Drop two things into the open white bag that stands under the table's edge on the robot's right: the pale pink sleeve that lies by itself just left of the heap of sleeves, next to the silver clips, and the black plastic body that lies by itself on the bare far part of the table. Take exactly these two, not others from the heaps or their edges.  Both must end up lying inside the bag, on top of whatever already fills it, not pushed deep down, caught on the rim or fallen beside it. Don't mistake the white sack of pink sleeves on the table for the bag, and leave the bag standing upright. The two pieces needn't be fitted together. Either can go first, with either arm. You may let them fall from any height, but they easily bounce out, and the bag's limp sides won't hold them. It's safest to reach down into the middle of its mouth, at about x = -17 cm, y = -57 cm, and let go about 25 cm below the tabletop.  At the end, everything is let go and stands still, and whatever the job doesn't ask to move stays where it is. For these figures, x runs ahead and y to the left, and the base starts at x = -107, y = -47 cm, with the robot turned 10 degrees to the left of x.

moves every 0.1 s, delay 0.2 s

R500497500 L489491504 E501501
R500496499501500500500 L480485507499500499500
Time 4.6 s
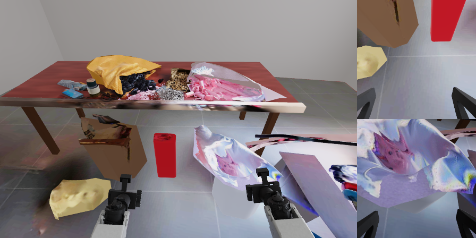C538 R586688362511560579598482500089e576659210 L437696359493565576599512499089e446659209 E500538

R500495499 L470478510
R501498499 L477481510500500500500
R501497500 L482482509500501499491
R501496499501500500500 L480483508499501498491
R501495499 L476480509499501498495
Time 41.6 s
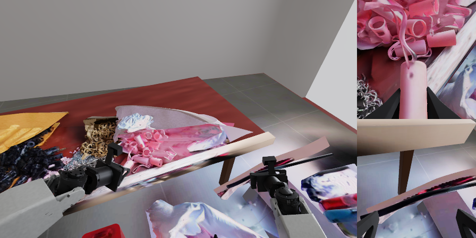C537 R588660368511549587598482497089e578653215 L450634352537563569587502452028e361588232 E500538

L533505481e514529497
L535507479499500498490
L534508481500499498490
L533511483
L533511483500499499490
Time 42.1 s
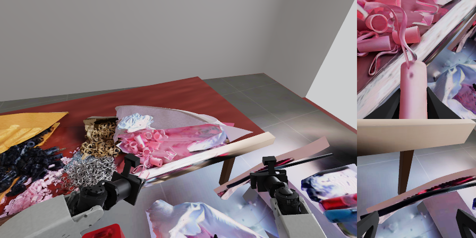C537 R588660368511549587598482497089e578653215 L466637343536562570589500454028e366599232 E500538

L533513484498500500490
L532515486
L531515488498501500490
L530518489497501501490
L528521491496501502490
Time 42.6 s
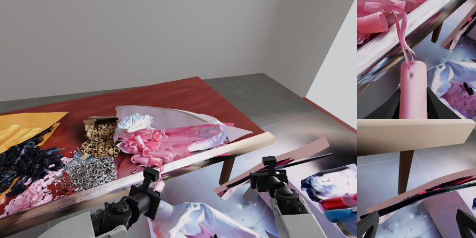C537 R588660368511549587598482497089e578653215 L480644335535563570589500455028e375612232 E500538

L527521492496502501490
L526521495497502501490
L524523497498501502490
L523524497497501502490
L525525495496502501490e518514509
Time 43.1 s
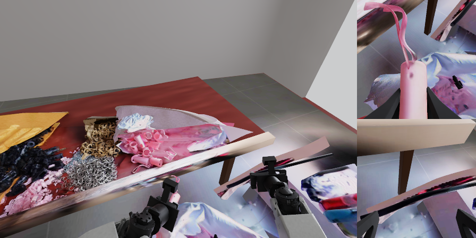C537 R588660368511549587598482497089e578653215 L493655331534568565588500453028e385623234 E500538

L524526497497501501490e518512511
L521523499498501502490
L522523500498501502490
L524525498497501502490
L523526497497501501490
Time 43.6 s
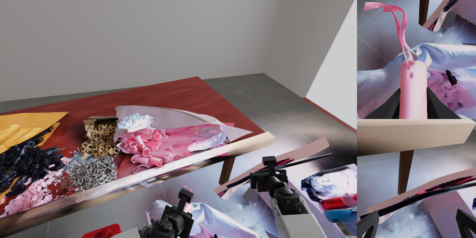C537 R588660368511549587598482497089e578653215 L504668328534572560587500451028e395630237 E500538

L524526496497501501490
L523527497497501502490
L523525498497502502490
L521526497497502501490
L519529499497501502490
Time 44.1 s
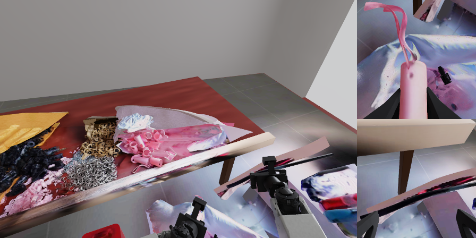C537 R588660368511549587598482497089e578653215 L515681326532576556587500450028e405636239 E500538

L517530498497501502490
L517531497497501501490e516506508
L514532499497501501490e515505508
L510530502
L508531502498500501490
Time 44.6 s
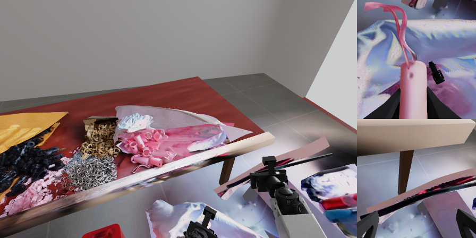C537 R588660368511549587598482497089e578653215 L524697323531580551585500448028e414641241 E500538

L507532501
L506533499498500501490
L503520500
L503515501
L503514501499500500490
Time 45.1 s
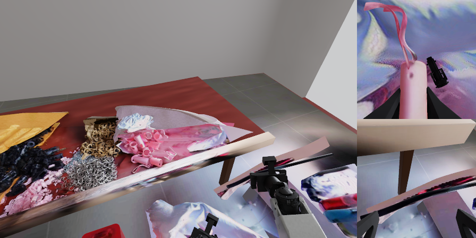C537 R588660368511549587598482497089e578653215 L527712323529583548586500448028e420643243 E500538

L502516501
L502514500
L502511500499500501490
L501508501
L502507501
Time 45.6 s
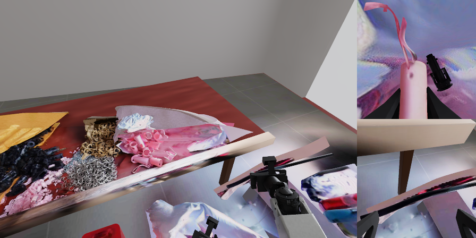C537 R588660368511549587598482497089e578653215 L528719323529583547586499449028e423644243 E500538

L501507500
L501508500
L501506500
L501504500
hold
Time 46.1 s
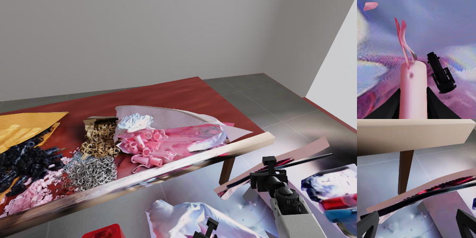C537 R588660368511549587598482497089e578653215 L528722323528584547586500449028e425644243 E500538

hold
hold
hold
hold
hold
L500500501500500500527
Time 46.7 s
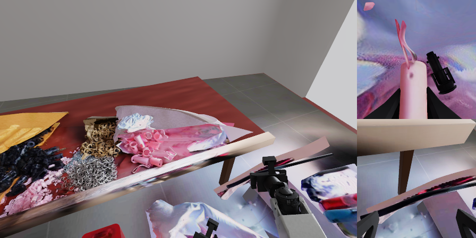C537 R588660368511549587598482497089e578653215 L529723323528584547586500449028e425644243 E500538

L500500501499500500527
L500500500499500500524
L500500500500500500505
hold
hold
hold
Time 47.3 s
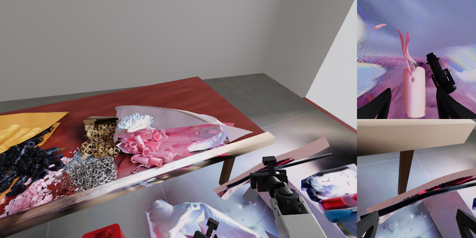C537 R588660368511549587598482497089e578653215 L529723324529584547586499449053e425644244 E500538

L498477497
L497453493501500499500
L497438493502500498500
L492442492502500499500
L492444491
L494445488501501499500
L496444488
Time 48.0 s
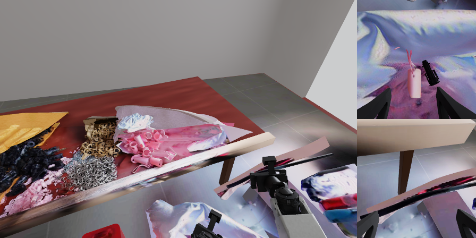C537 R588660368511549587598482497089e578653215 L528699322530582549586500449053e419642242 E500538

L495443491502500499500
L496466494
L498490495
L497504497
L497504498
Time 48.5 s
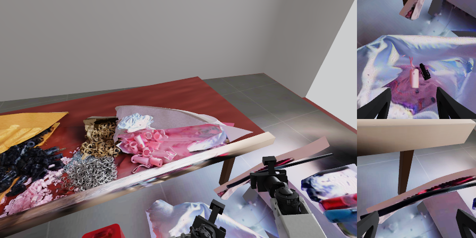C537 R588660368511549587598482497089e578653215 L527674319532580551586499448053e415641240 E500538

L498503499
L499502499
hold
hold
hold
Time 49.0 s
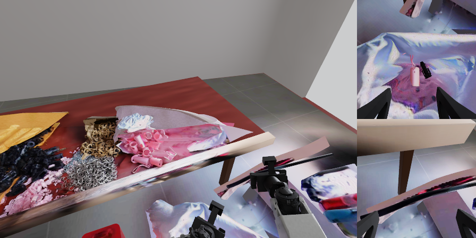C537 R588660368511549587598482497089e578653215 L526675318531580551586499448053e415641239 E500538

hold
hold
hold
hold
hold
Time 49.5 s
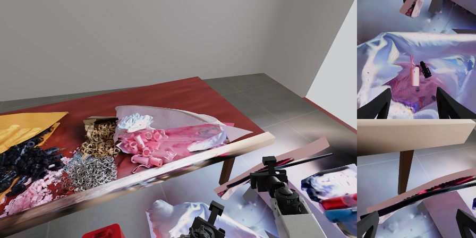C537 R588660368511549587598482497089e578653215 L526675318531580551586499448053e415641239 E500538

hold
hold
hold
hold
hold
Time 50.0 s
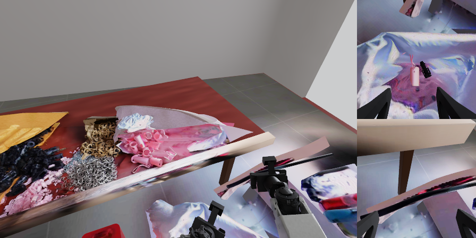C537 R588660368511549587598482497089e578653215 L526675318531580551586499448053e415641239 E500538

hold
hold
hold
hold
hold
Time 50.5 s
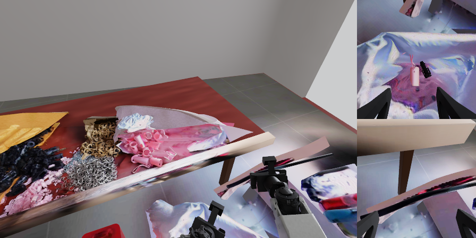C537 R588660368511549587598482497089e578653215 L526675318531580551586499448053e415641239 E500538

done
